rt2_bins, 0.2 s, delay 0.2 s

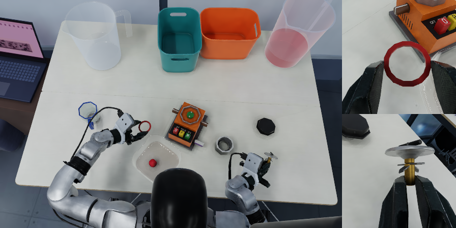R 215 -316 89, 60 -74 -29, -57 -66 49, 10. L 319 129 107, 50 -72 -48, -79 -61 8, 46. Camera -16 21 990, 41 1 -91, 5 -100 1

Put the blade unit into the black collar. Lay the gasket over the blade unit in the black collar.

0 131 128 131 115 136 136 255 130 108 131 128 129 131 160
